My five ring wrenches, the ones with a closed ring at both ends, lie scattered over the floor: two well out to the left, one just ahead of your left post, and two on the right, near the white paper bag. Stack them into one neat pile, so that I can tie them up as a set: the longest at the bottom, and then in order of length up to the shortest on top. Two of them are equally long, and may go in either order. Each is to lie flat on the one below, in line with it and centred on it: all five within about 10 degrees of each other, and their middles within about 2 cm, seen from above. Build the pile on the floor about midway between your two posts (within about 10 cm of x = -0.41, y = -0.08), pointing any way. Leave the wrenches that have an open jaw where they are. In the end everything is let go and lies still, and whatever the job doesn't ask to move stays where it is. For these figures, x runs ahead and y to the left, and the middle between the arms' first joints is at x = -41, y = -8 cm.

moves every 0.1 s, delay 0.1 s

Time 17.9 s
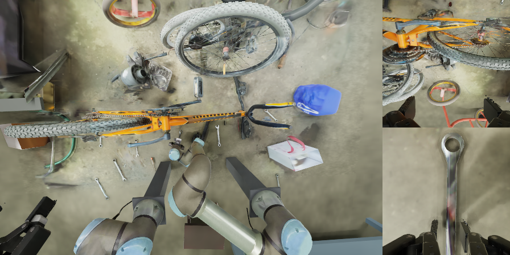C599 R478807171500600501595501469032 L427561209495587548400499491087

R502504500
R502503500
R502503500
R502502499
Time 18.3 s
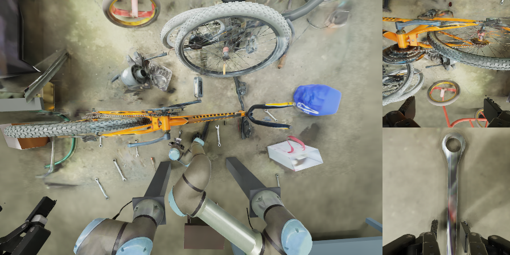C599 R478808171500600501595501469032 L427561209495587548400499491087

R502502499
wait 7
R500501500
hold
hold
R500501500
hold
hold
hold
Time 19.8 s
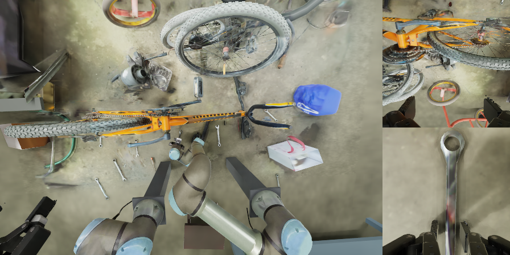C599 R478809170500600500595500469032 L427561209495587548400499491087

hold
hold
hold
hold
R500501500
hold
hold
hold
hold
hold
hold
hold
R500501500
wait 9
R500501500
hold
hold
hold
hold
hold
hold
hold
hold
R499500500
R499501500
hold
hold
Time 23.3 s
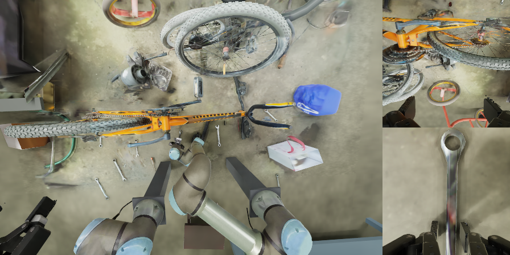C599 R478809171500600500595500469032 L427561209495587548400499491087

R500500500
hold
R500499500
R500498500
R500497499
R499497500
R499498500
R498499501
